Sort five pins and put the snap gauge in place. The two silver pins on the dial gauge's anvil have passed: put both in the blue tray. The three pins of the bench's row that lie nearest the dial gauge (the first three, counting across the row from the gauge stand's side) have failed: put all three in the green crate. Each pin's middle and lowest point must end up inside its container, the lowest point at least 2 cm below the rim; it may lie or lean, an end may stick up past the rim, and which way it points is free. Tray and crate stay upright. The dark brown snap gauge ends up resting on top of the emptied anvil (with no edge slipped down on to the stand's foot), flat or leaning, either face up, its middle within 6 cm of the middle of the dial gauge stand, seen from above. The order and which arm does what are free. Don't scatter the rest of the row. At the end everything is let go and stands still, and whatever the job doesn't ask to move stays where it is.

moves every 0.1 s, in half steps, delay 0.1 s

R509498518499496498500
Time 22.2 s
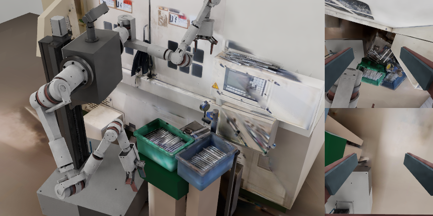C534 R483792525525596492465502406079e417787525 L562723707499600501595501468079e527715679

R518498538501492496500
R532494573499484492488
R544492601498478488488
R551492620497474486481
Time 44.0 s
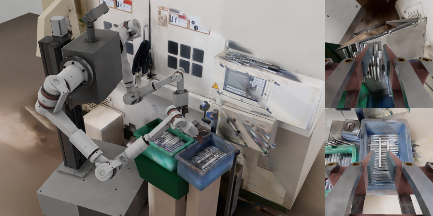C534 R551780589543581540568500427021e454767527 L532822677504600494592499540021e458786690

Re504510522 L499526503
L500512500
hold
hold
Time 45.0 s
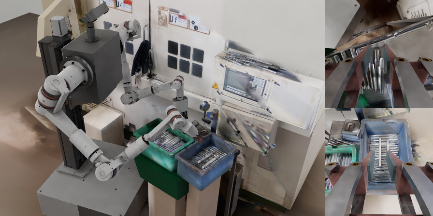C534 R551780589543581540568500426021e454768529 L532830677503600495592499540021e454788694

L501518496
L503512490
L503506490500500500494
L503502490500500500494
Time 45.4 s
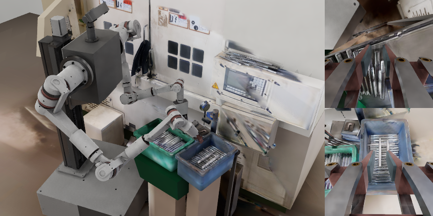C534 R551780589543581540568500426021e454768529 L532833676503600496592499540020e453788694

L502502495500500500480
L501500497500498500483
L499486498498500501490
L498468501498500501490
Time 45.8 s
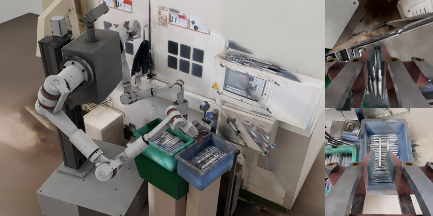C534 R551780589543581540568500426021e454768529 L532833676502600496591500540011e454788694

L500464500500502500490
L501464502
L502480499
L502496499
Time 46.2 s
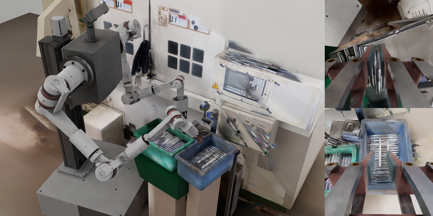C534 R551780589543581540568500426021e454768529 L532826676502600496592500540011e456787692

hold
hold
L498482501501500497490
L497464503501502496490
L494432500504506492490
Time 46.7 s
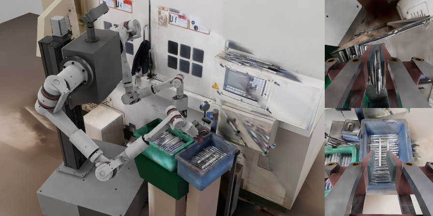C534 R551780589543581540568500426021e454768529 L531823676503600496592499539011e457786691

L491406499506506487490
L486404486505510483490
L483408476504512482490e523498498
L480422461503514480490e514504504
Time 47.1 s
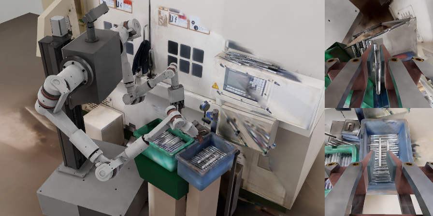C534 R551780589543581540568500426021e454768529 L527802673514599500594487532011e458785689

L477436447504514475490
L468460427503516473490
L462478410503520473490
L456496399505520473490
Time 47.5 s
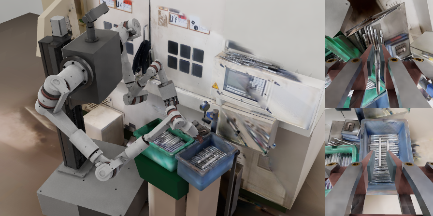C534 R551780589543581540568500426021e454768529 L522792658533594499592467521011e457786690

L455508391503520471490
L459520402503516480490
L466526417505508485490
L486540450504494501490
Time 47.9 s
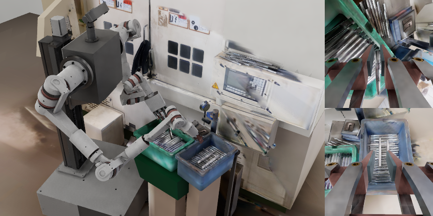C534 R551780589543581540568500426021e454768529 L513796637548588498587452511011e453788692

L500552481503482514490
L507542495501486510490
L504530501502494506490
L501516502501498504514
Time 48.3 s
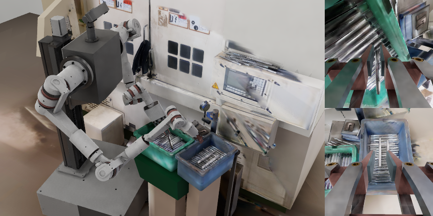C534 R551780589543581540568500426021e454768529 L513805634542591503589458518011e456788692

L500504500500500500511
L500500500500500500508
hold
hold
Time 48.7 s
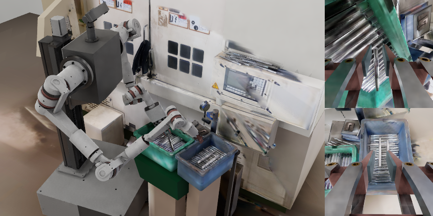C534 R551780589543581540568500426021e454768529 L514805634541591503589459518020e456788692

hold
L499488496496506495500
L495474491492512490500
L502458499490516491500e463504504
L510446509488516491500e464500500
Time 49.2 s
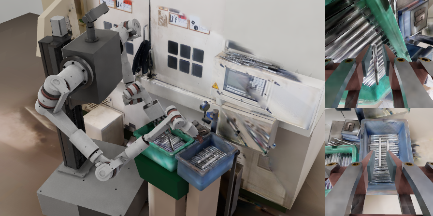C534 R551780589543581540568500426022e454768529 L514800633547588495588454511020e457788692

L529458541495498510500
L555470572505484526500
L570494577504478528500
L572522578501476532500
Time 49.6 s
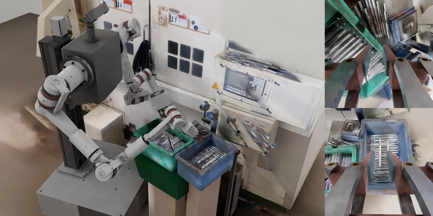C534 R551780589543581540568500426022e454768529 L524794645534594497592467519020e461786690

L565554575497478533500e527492497
L558578568494480530500e508498504
L544594559493480528500
L538598548493484524500
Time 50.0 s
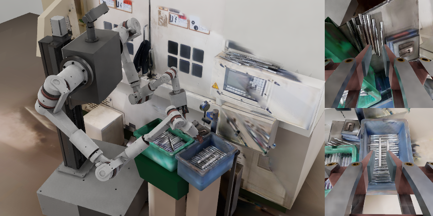C534 R551780589543581540568500426022e454768529 L536809660512599497593490534020e467784689

L525584534495490517500e489500500
L514566521498492511500e479492484
L499544504498496507500
L498524501
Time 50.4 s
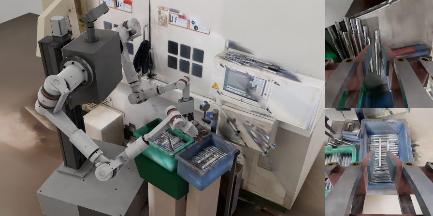C534 R551780589543581540568500426022e454768529 L540824665503600496592499540020e466785690

L498510501
Le494494489
Le496494489
hold
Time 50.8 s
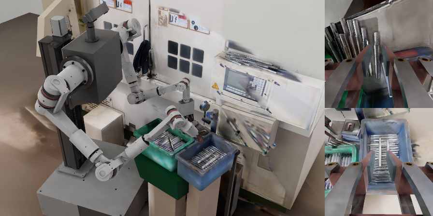C534 R551780589543581540568500426022e454768529 L540825665504600496592498539020e465785690

hold
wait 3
L499520503
L499538504499498503500
L498534505
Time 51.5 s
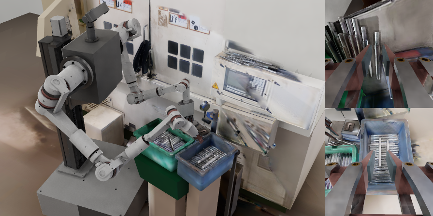C534 R551780589543581540568500426022e454768529 L540829665503600495592499540020e464785690

L499524503e485498495
L500516500e486496490
L499512496
L500508500500500500495
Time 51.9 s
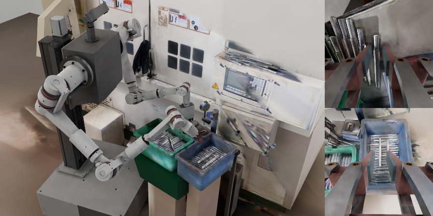C534 R551780589543581540568500426022e454768529 L540833665502600495592500540020e462785690

L498502501500500500495
L500500500500500500481
L500502500500500500483
L500486500500500500490
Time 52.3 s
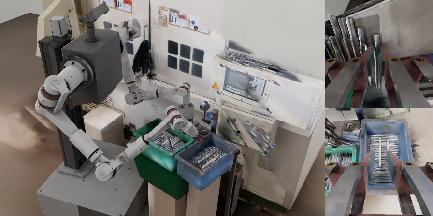C534 R551780589543581540568500426022e454768529 L540833665502600495592500540011e462785690

L501470502500500500490
L499466503500500500490
L502464499
L502480499
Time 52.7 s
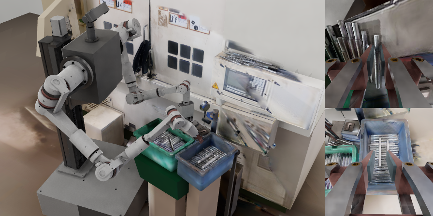C534 R551780589543581540568500426022e454768529 L539828666501600496592501540011e463784689

L502496499
hold
hold
L497480497501502497490
L492460496502502495490
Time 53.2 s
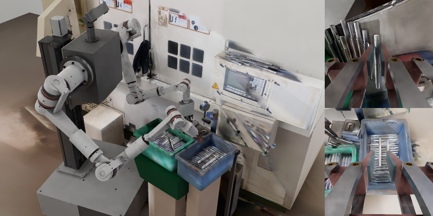C534 R551780589543581540568500426022e454768529 L539826666502600496592500540011e464783688

L485424488505506490490
L479398482505508485490
L475396473506510481490
L471402466507514478490
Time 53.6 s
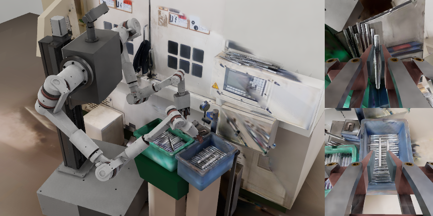C534 R551780589543581540568500426022e454768529 L534806663511599500593489535011e464783687

L462420452508518474490
L455438444506518470490
L440472428508524468490
L429500413508528463490
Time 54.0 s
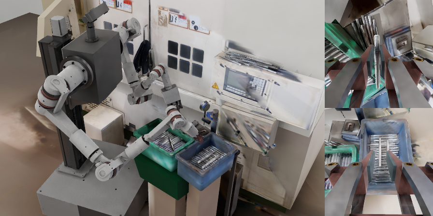C534 R551780589543581540568500426022e454768529 L525792650534594502592466521011e463784688

L428520417506522470490
L431532425505518477490
L456546458501500496490
L475556490497482516490
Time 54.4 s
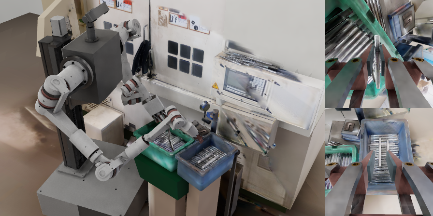C534 R551780589543581540568500426022e454768529 L511799635547588500588453510011e454788692

L492544501498484513490
L499530503500492506490
L499516503499498504514
L500506500501500502511
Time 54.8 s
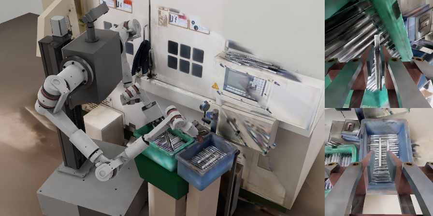C534 R551780589543581540568500426022e454768529 L510806635541591502590459518012e453788693

L502502499500500500508
hold
hold
hold
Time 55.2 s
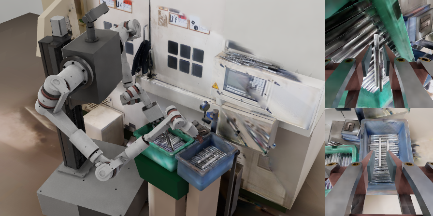C534 R551780589543581540568500426022e454768529 L510806635541591502589459518021e452789693

L501488496497506497500
L501474491492512494500
L511460502490510495500e478498499
L522448515489508498500e482494491
L538454546493494511500
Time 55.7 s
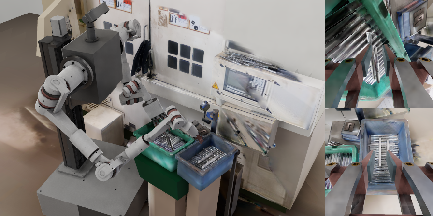C534 R551780589543581540568500426022e454768529 L513798635544590493589457513021e454788692

L556460574501480521500
L562484573504474522500
L558510568504472524500
L543554557503476527500
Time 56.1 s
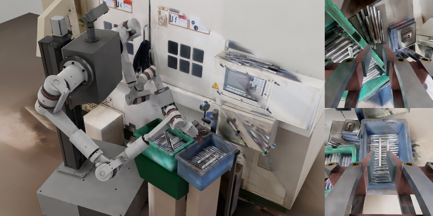C534 R551780589543581540568500426022e454768529 L524795652527596502592474529021e462785689

L536588540499478526500e489502504
L530602536494482530500e485500499
L526600531487488536500
L524576525487494530500
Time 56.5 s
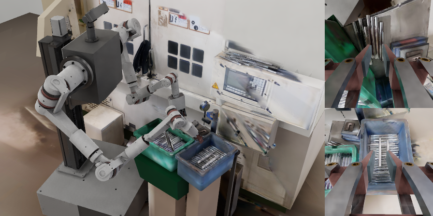C534 R551780589543581540568500426022e454768529 L531816659504600499591497541021e464784688

L522552520487498524500e518486485
L512532509492498513500e497482473
L499520498
L497510497
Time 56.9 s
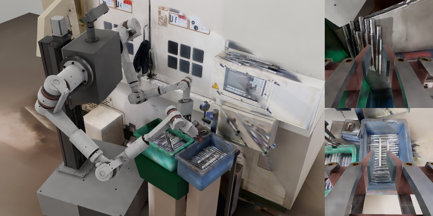C534 R551780589543581540568500426022e454768529 L535823661494600492590509542021e466783687

hold
hold
hold
L502514499502502499485
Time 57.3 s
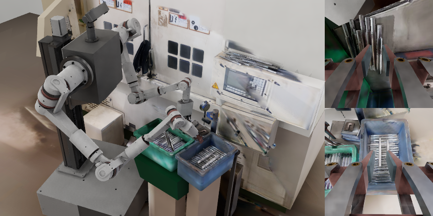C534 R551780589543581540568500426022e454768529 L534824661494600493590509542021e466783688

L503530497502504499485
L499530498500502500493
L496522501e480496490
L496516501500500500505e483494487
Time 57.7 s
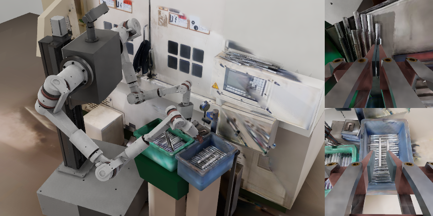C534 R551780589543581540568500426022e454768529 L535829661495600494591507541001e464783688

L497512497500500500505
L507508502
L515502507
L520502510
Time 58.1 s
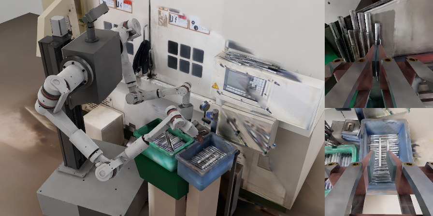C534 R551780589543581540568500426022e454768529 L536831661495600494591507540001e463783687

L520502510
L510488505e507488485
L503476501e504486482
L488478515501502491518
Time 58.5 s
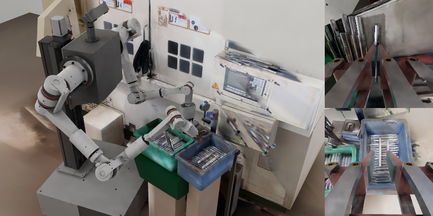C534 R551780589543581540568500426022e454768529 L538830663494600494591508541002e464783687

L481486536503504480518
L483504523502502489511
L491518505
L500510500
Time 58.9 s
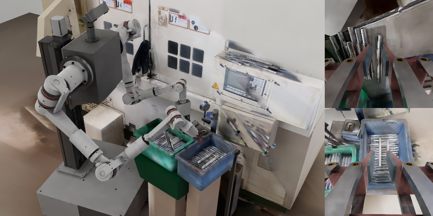C534 R551780589543581540568500426022e454768529 L536828667503600495592499539019e458785689

hold
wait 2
L501504502
L504508505
L503514503
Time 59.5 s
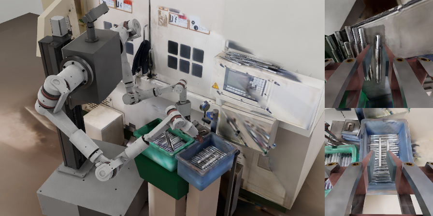C534 R551780589543581540568500426022e454768529 L536829667503600495592499539019e458785689

L500520500
L497518499
L498512501
L500506500500500500496
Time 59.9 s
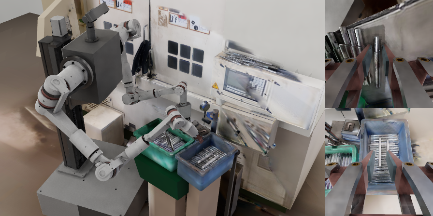C534 R551780589543581540568500426022e454768529 L536833667503600495592499539019e457786690

L500504500
L500502500500500500481
L500500500500500500484
L499488503500502500490
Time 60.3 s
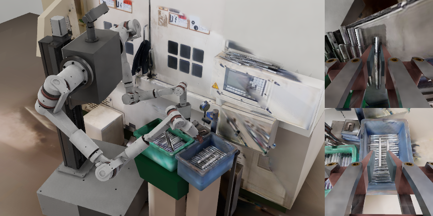C534 R551780589543581540568500426022e454768529 L536833667503600495592499539011e457785690

L497470503500502500490
L501464502500500500490
L502464499
L501480497
